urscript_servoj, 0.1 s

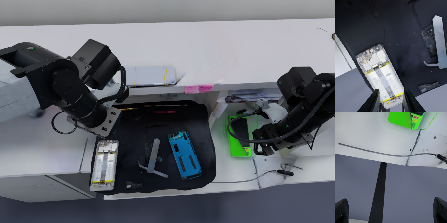R joints -1 84 58 -65 0 -13, 237 -315 102, -1 0 -100, 21 -98 0, 82. L joints -33 95 81 -65 -2 -8, 288 127 157, 18 -8 -98, -43 -90 0, 23. Camera 55 -1 570, 56 -6 -83, -6 -100 3
servoj([-0.0159, 1.4705, 1.0191, -1.1335, 0.0021, -0.2233]) # right
rq_move(43) # right
servoj([-0.5812, 1.6555, 1.4100, -1.1333, -0.0318, -0.1339]) # left
rq_move(195) # left

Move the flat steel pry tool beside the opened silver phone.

rq_move(44) # right
servoj([-0.7326, 1.8882, 1.4553, -1.0486, -0.0134, -0.4485]) # left
rq_move(185) # left
